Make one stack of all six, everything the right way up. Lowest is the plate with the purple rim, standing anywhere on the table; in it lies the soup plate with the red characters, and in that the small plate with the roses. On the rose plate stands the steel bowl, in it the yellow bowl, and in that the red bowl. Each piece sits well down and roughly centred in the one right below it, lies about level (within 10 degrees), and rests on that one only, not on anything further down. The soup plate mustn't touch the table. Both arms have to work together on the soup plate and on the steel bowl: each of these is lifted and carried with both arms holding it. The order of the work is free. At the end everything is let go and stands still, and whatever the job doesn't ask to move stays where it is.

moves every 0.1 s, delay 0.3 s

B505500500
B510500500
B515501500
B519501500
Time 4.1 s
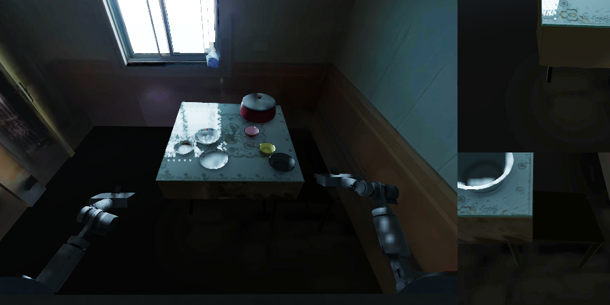C545 R624704411501567574600499499096e629667275 L369717394503566575600496499096e363670256 E500545

B521501500
B522501499
B522501499
B522501500
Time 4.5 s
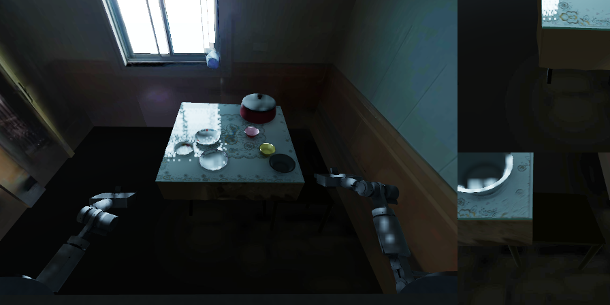C545 R628705415501567574600499499096e632668279 L372718398503566575600496499096e366671260 E500545

B522501500
B521502500
B521502500
B521502500
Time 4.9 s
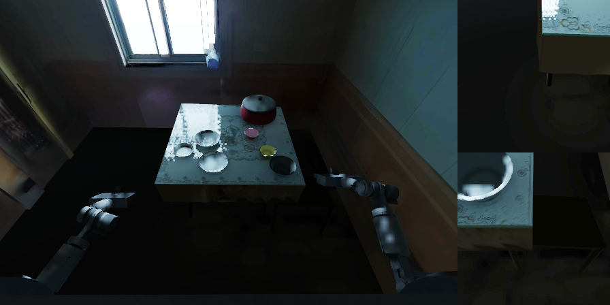C545 R629706418501567574600499500096e634669282 L373719400502566576600496500096e369672261 E500545

B522502500
B522502500
B522502499
B522502499
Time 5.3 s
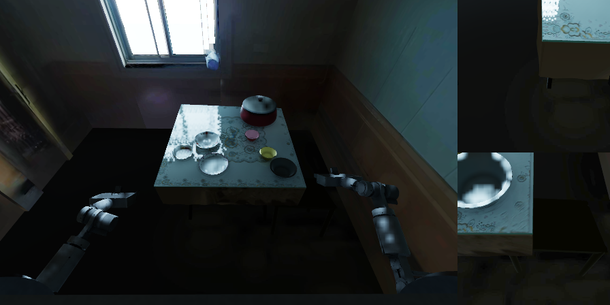C545 R628706412501567574600499499096e632669276 L372719396503566575600496499096e366672257 E500545

B522503500
B522503500
B522503499
B522503499
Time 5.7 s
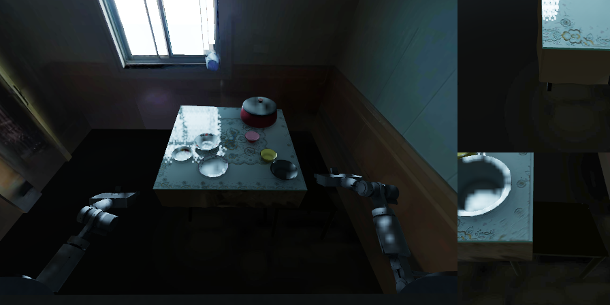C544 R628705415501567574600499499096e633669279 L373718397503566575600496500096e367671258 E500545

B522503499
B521503499
B521502499
B521502500
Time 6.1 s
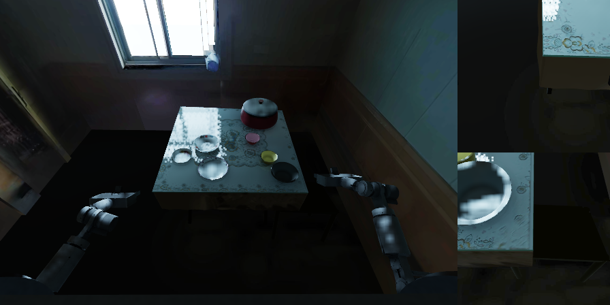C545 R625705416500567574600499500096e630668280 L369718396502566576600496500096e365671258 E500545

B522502500
B522502499
B522503499
B522503500
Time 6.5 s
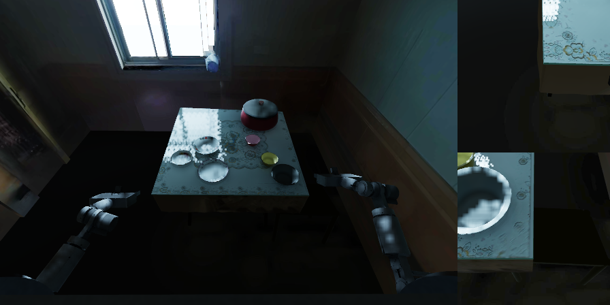C545 R625705417501567574600499500096e630668281 L369718399502566576600496500096e365671260 E500545

B522503500
B522503499
B522503499
B522502499
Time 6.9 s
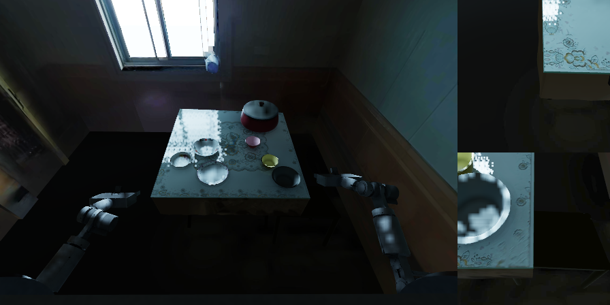C544 R630698415501567574600499499096e635662279 L375711397503566575600496500096e369665259 E500545

B521502500
B521502500
B521503499
B522503499
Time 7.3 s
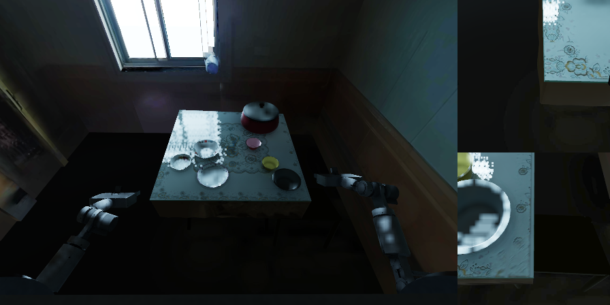C544 R625701421500567574600499501096e632665285 L370714399501566576600496501096e367668261 E500545

B522503499
B522503500
B522502500
B522502499
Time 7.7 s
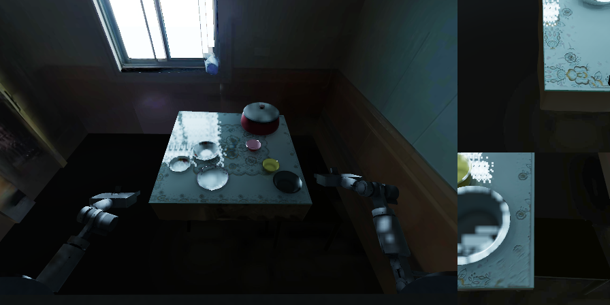C545 R625706412501567574600499499096e630669276 L370719395503566575600496499096e364672257 E500545

B522502499
B522503500
B522503500
B522503499
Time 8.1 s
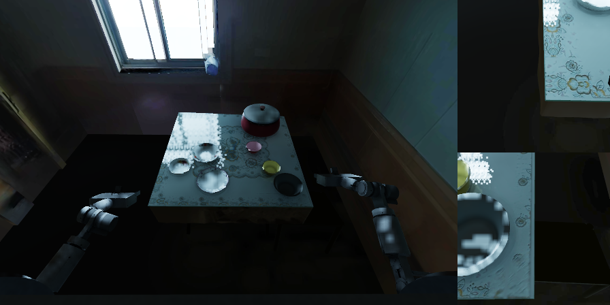C544 R629702415501567574600499499096e633665279 L374715399503566575600496499096e368668260 E500545

B522503499
B522502499
B521502500
B521502500
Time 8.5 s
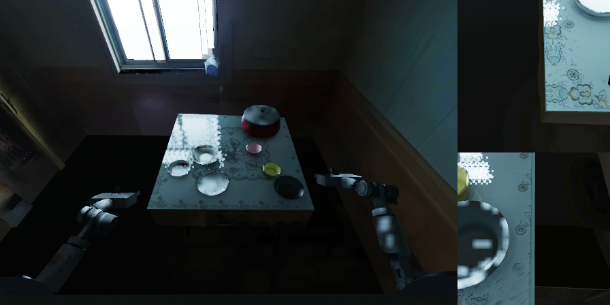C545 R625707417500567574600499501096e632671281 L370720395501566576600496501096e367673256 E500545

B521503499
B522503499
B522503499
B522503499
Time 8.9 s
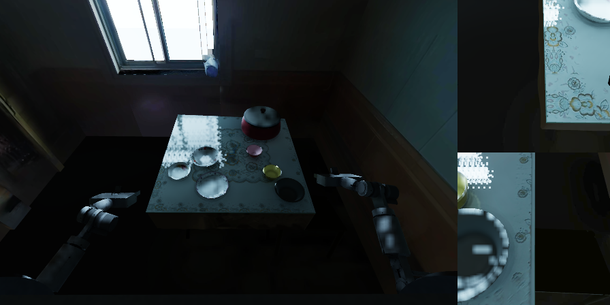C544 R628704416501567574600499500096e633667280 L372717397502566576600496500096e367670258 E500545

B522503499
B522502500
B522502500
B522502499
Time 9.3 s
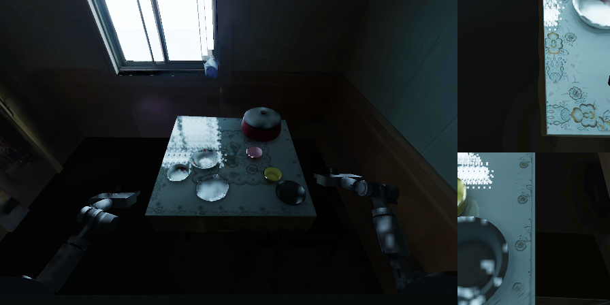C545 R630703412501567574600499499096e635666276 L375716395503566575600496500096e369669256 E500545

B522502499
B521503500
B521503499
B521503499
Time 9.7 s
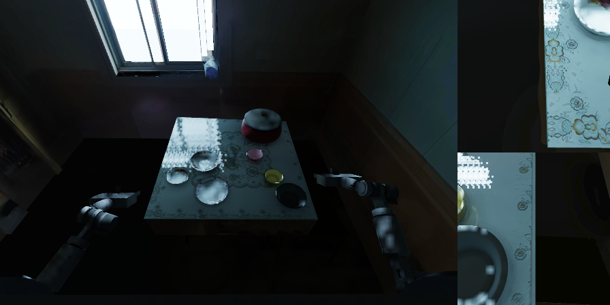C545 R626704417500567574600499500096e633667280 L371717396502566576600496501096e367670257 E500545

B522503499
B522503499
B522502500
B522502500
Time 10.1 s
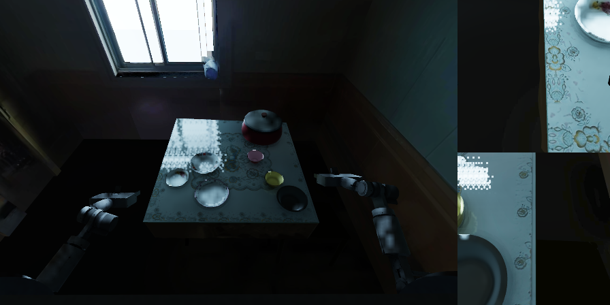C544 R628704417501567574600499500096e633667281 L372717399502566575600496500096e367670260 E500545

B522502499
B522503499
B522503500
B522503500
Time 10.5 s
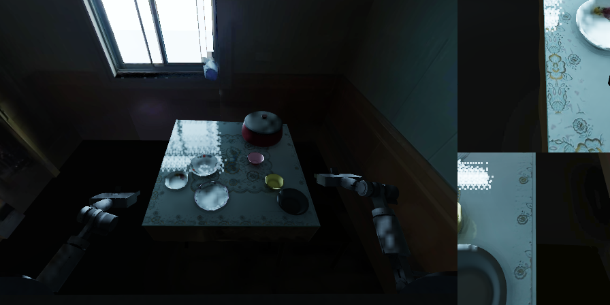C545 R630703417501567574600499499096e634666281 L374716400503566575600496499096e369669261 E500545

B522503499
B522502499
B521502500
B521502499
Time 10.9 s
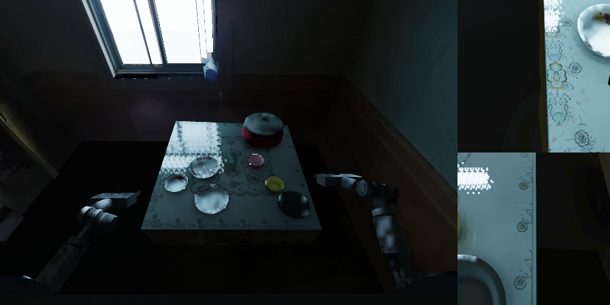C544 R633705417501567574600499499096e637668280 L377718400503566575600496499096e372671261 E500545

B521503499
B522503500
B522503499
B522503499
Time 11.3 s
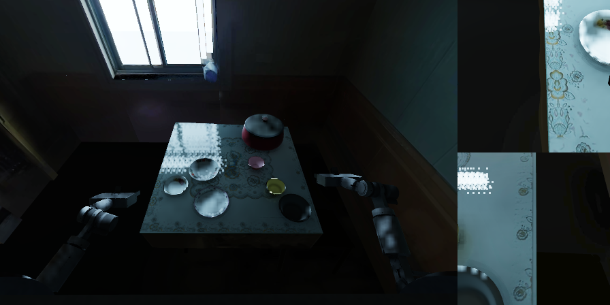C545 R625702413500567574600499500096e631666277 L370715393502566576600496500096e366669254 E500545

B522502499
B522502500
B522502499
B522503499
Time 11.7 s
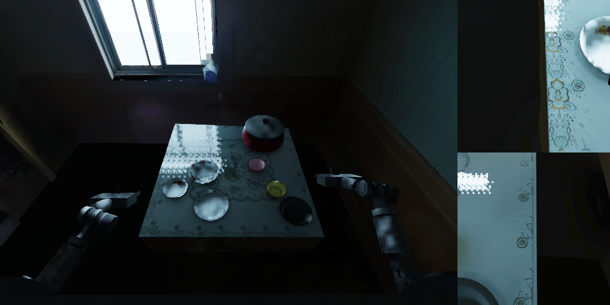C545 R626701415501567574600499499096e631664279 L371713399503566575600496499096e365667260 E500545

B522503499
B522503500
B522503500
B521502499
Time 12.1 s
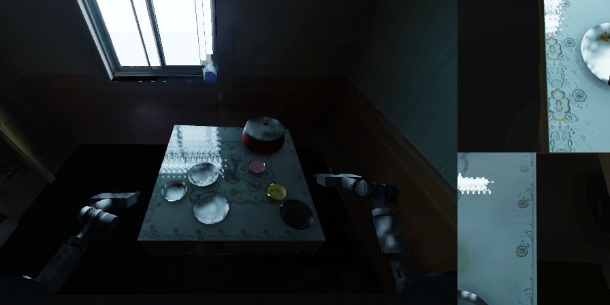C545 R626704417500567574600499500096e631668281 L370717397502566576600496500096e366671259 E500545

B521502499
B521502499
B522503500
B522503500
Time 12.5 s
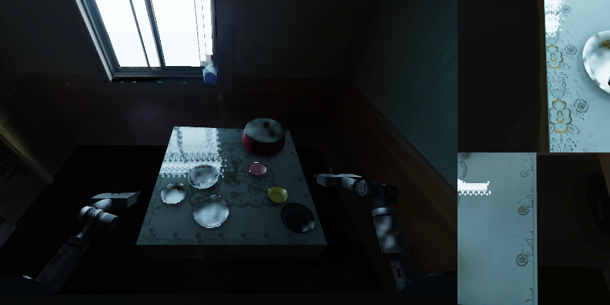C545 R624706413501567574600499500096e629669277 L369719395503566575600496500096e363672256 E500545

B522503499
B522503499
B522502499
B522502500
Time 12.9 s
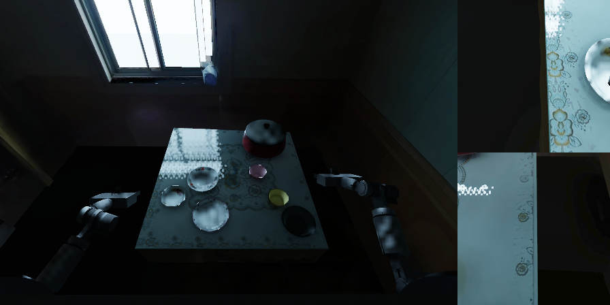C544 R629707414501567574600499499096e634670278 L374720397503566575600496499096e369673258 E500545

B522502500
B522503499
B521503499
B521503500
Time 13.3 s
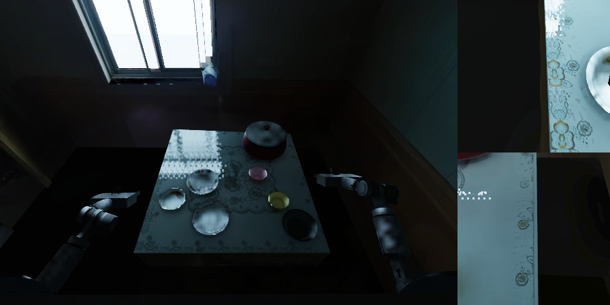C545 R627707416501567574600499500096e632670280 L372719398503566575600496500096e367673259 E500545

B521503499
B522502499
B522502499
B522502500
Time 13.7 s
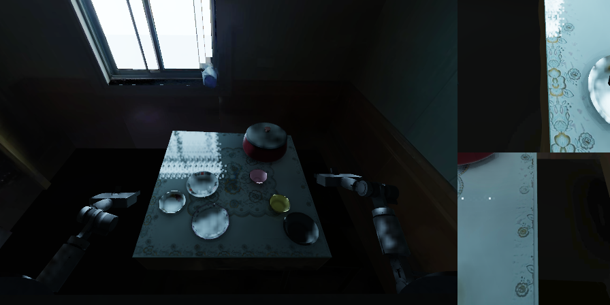C545 R629705414501567574600499500096e635668278 L374718395502566576600496500096e369671256 E500545

B522502500
B522503499
B522503499
B522503500
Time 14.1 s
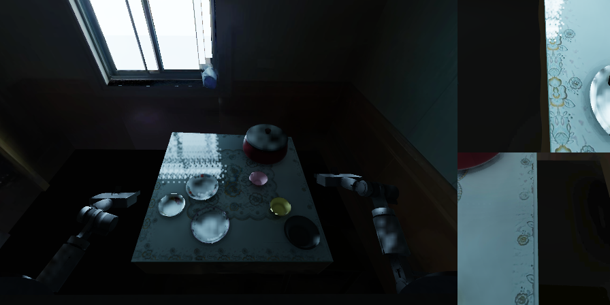C544 R625703415501567574600499500096e630666279 L369716397502566575600496500096e364669258 E500545

B522503499
B522503499
B522502499
B521502500
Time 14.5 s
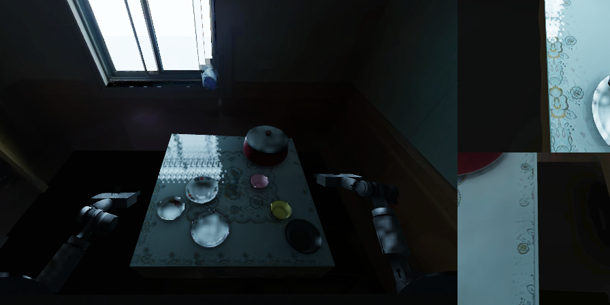C544 R625704414501567574600499500096e630667278 L369717395502566576600496500096e365670256 E500545

B521502499
B521502499
B522503500
B522503500
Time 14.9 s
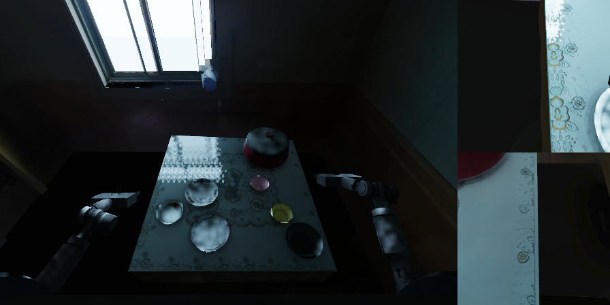C545 R626706417500567574600499500096e631669281 L370719398502566576600496500096e366672259 E500545

B522503499
B522503499
B522503499
B522502500
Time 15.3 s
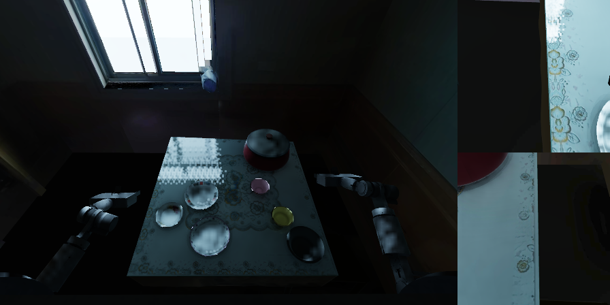C545 R627704414501567574600499499096e632668278 L372717398503566575600496499096e366671259 E500545

B522502500
B522502499
B521502499
B521503499
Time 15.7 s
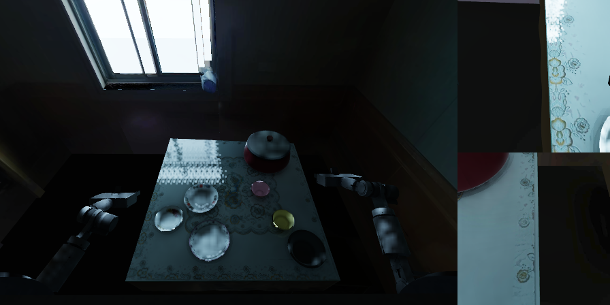C545 R627705417501567574600499499096e632668281 L371718399503566575600496500096e366671260 E500545

B521503499
B522503499
B522503499
B522502500
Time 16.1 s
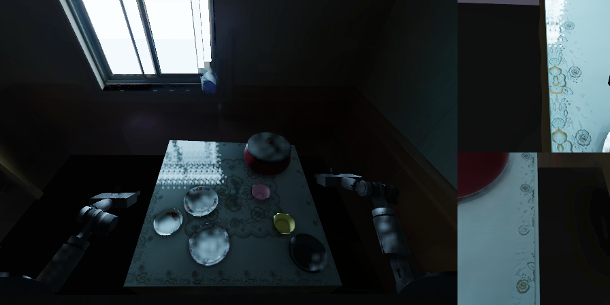C544 R628703420500567574600499500096e634666284 L373716400502566576600496500096e369669261 E500545

B522502500
B522502499
B522503499
B522503499
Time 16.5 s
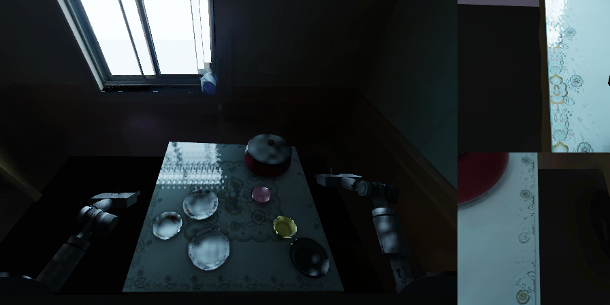C545 R626707412501567574600499500096e632670276 L371720394503566575600496500096e366673255 E500545

B522503500
B522503500
B521502499
B521502499
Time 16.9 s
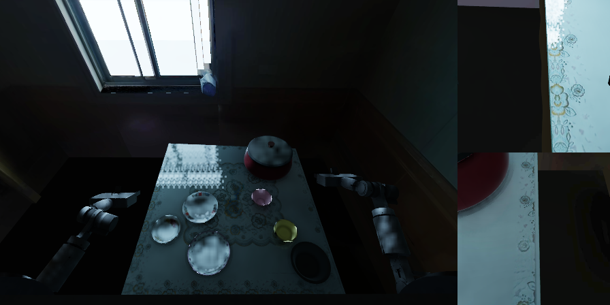C545 R629709415501567574600499499096e634672279 L374722397503566575600496500096e369675258 E500545

B521502500
B522502500
B522503499
B522503499
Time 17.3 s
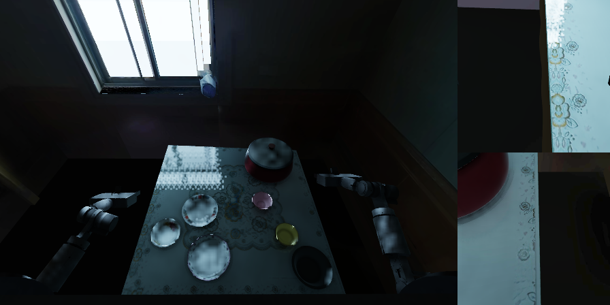C544 R627702416501567574600499499096e631665280 L371715399503566575600496499096e365668260 E500545

B522503500
B517502500
B512502499
B507502499
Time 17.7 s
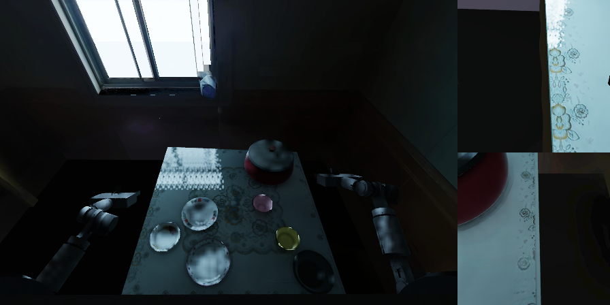C544 R627705417501567574600499499096e632668281 L372717399503566575600496500096e367671260 E500545

hold
hold
hold
hold
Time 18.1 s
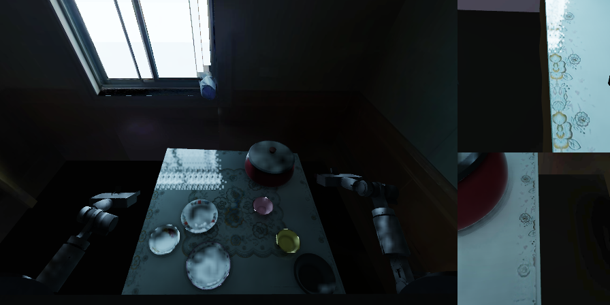C545 R623708413501567574600499499096e628671277 L368721395503566575600496499096e362674257 E500545

R500500500497500502460 L500500500494505496460
R500500500495500505460 L501500499489509493460
R500499501495500505464 L498498501489510493464
R500499500494500505474 L499498501489510492475
R500499501495499505492 L498497502489510493492
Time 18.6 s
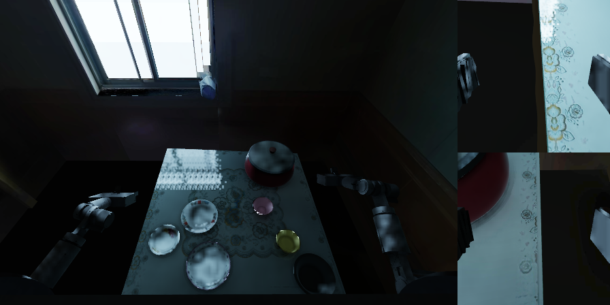C545 R623708412499569572600502499065e628670278 L368721395510570570599491495065e356672260 E500545

R501499501495499505500 L498498502488510493500
R501499500494500505500 L498498502488510492500
R500499501495500505500 L498498502489510492500
R500499501495500506500 L498497502489509493500
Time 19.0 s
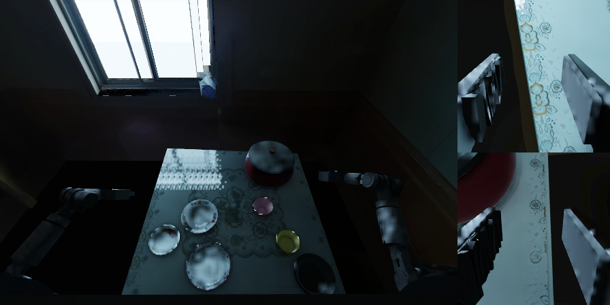C545 R623708412493575565599510500035e629669284 L369722394530580553595477482035e341667273 E500545

R501499501494500505500 L499497502488509493500
R500499501494500505500 L500498502488510492500
R500499501495500506500 L500497502489510492500
R501499501495500505500 L500497502489509492500
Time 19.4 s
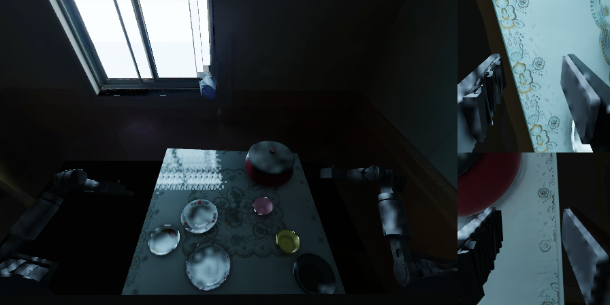C545 R623708412486580558598518498035e631667289 L369722394546583531588461473035e335660290 E500545

R500499500495500505500 L500497502488509492500
R500499501495500505500 L500496503488510492500
R500499501494500505500 L499498507491508493500
R500498501497500503500 L502495504494504495500
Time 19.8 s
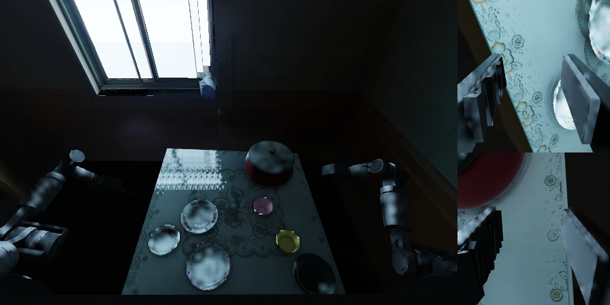C545 R622708412479584551596526497035e632664295 L369722393560580506577445469035e337649310 E500545

R501499501497500503500 L505492501495504496500
R500500499495499505500 L502497501495504496500e504488523
R500501501495500505500 L503499503496503496500
R500502502495500505500 L501501503496503496500
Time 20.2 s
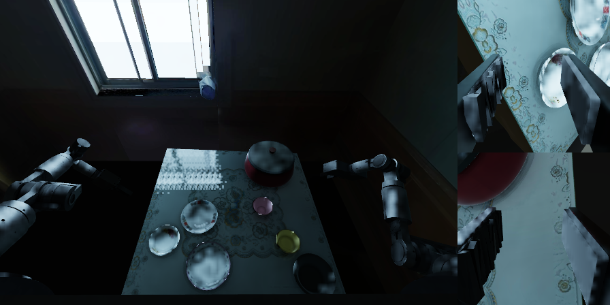C545 R622708412473585545595532495035e633662301 L369721393566574489569434469035e344631333 E500545

R501501502495500505500 L501501503496503496500
R501501501494500505500 L502501503496503496500
R500501501495500505500 L502501503496503496500
R500501502495500505500 L501501503496503496500
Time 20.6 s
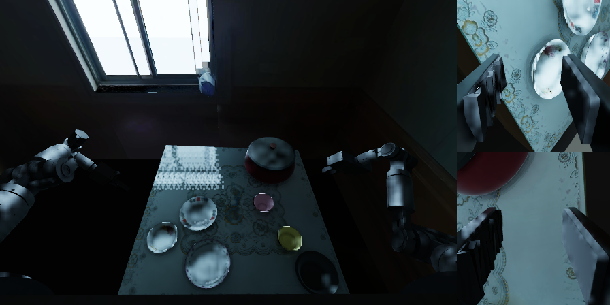C545 R621702411466587537592539492035e633661308 L368715393568571481565430470035e343624341 E500545

R500502501494500506500 L501501503496503497500
R501501501495500506500 L502501502498502498500
R501501501498500503500 L501502503498502497500
R500501502497500502500 L499502502497502498500
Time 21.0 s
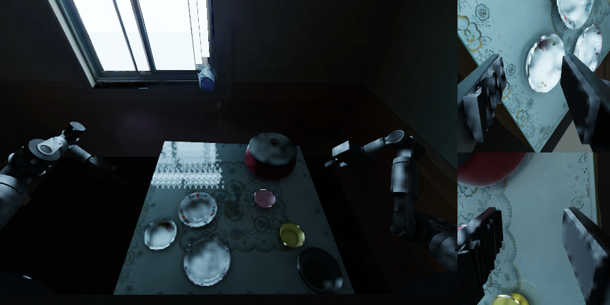C545 R626687415459587528588546489035e641650320 L374700394570568476562427472035e346615343 E500545

R500502501495500504500 L500502502497503498500
R500501501495500506500 L500502502497503497500
R500501501494500506500 L500502501497502497500
R501501501494500505500 L500502502497503497500
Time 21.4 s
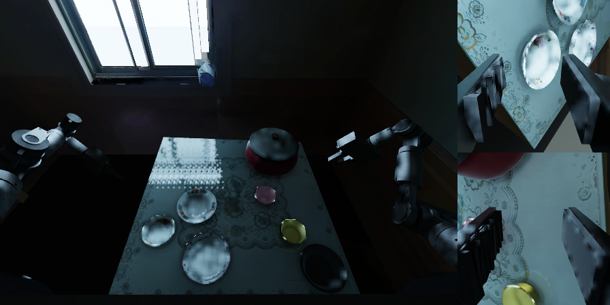C545 R626679411454586523585550486035e641645323 L374692392570565471559424472035e344613343 E500545

R500501501495500505500 L501501501
R500501501498500503500 L501502502497502498500
L500503502
R501502501 L499502502
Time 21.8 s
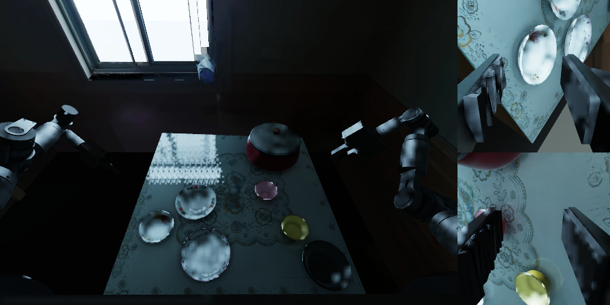C545 R625667413446583514581556482035e643636332 L373680392571562468556422473034e344608344 E500545

R500502501e500497498 L499502501
Re500492495 L500502501e500495497
Re500490495 L502499501e499490497
Re500489495 L498502499e502494497
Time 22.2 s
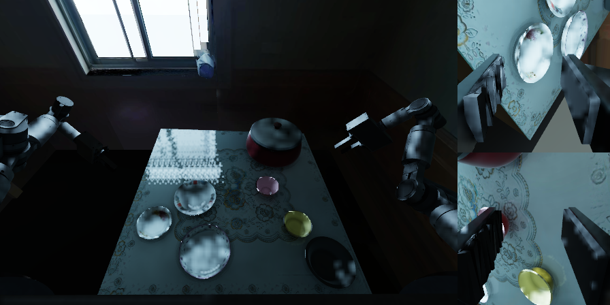C544 R625655415445582513580557481035e643628338 L373668395572561466555421474034e343601347 E500545

R500498500e500488495 Le502494497
Re500488495 Le501494497
Re500488495 Le501494497
Re500488495 Le502494497
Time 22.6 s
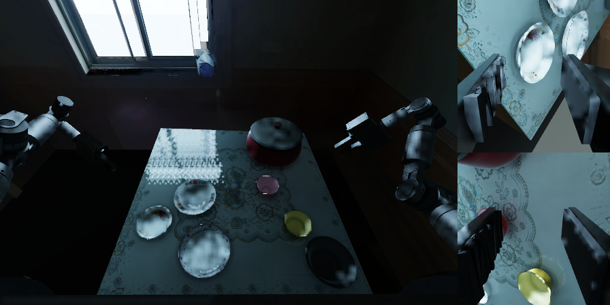C544 R624654413445582514580557481035e642627335 L372667394571561465554421473034e342599347 E500545

L499502501499499501500e499499500
L496510502498496503500e502504499
L494518505497492506500e508511499
L492525507496489509500e514517498
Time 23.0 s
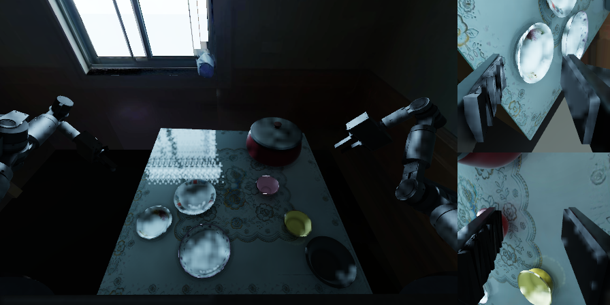C544 R624653413445582514580557481035e642626335 L372667395571561465555421474034e342599347 E500545

L490531508496487511500e516523496
L492532510497487512500e516525494
L497530513499488513500e520528492
L506526515501490513500e523532489
